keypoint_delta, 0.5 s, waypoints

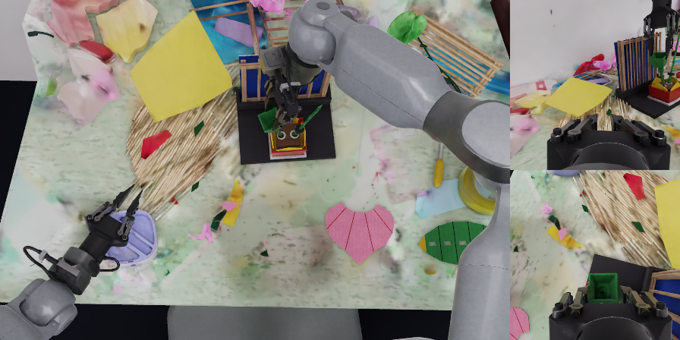R 35 1162 455, -22 97 -14, -34 6 94, 43. L -243 1175 303, 44 29 85, 86 13 -49, 21. Camera 1326, 0 96 28, 100 0 0

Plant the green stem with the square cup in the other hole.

R505519500496500511504499486 L500500500504500498496499502
